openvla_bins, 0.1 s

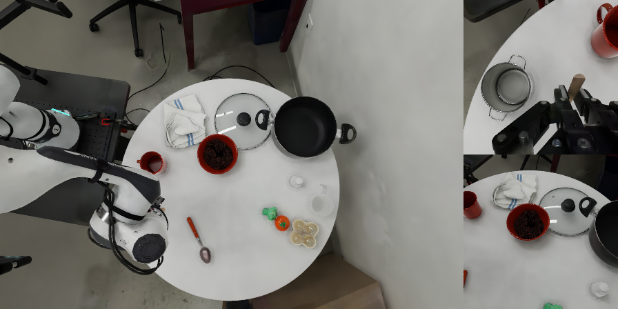R -284 182 853, -32 -7 95, 57 -81 14, 12. Camera 1026, -1 -14 -99

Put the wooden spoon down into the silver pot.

116 141 125 128 128 129 0
